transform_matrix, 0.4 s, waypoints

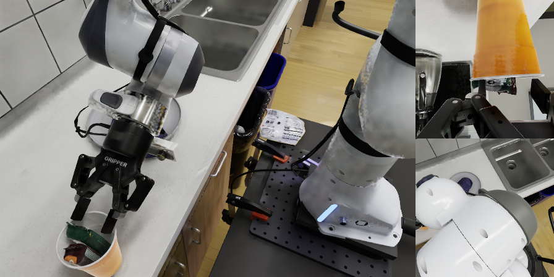R 379 318 213, -4 90 -43, -100 -2 4, 56. Camera 129 420 625, 28 -61 -74, -91 -41 0
matrix: -0.032 -0.999 -0.037 0.379 -0.427 -0.020 0.904 0.318 -0.903 0.045 -0.426 0.213; gripper: 0.056

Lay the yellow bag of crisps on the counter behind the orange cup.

matrix: 0.022 -0.995 -0.100 0.360 -0.555 -0.096 0.826 0.168 -0.831 0.037 -0.554 0.245
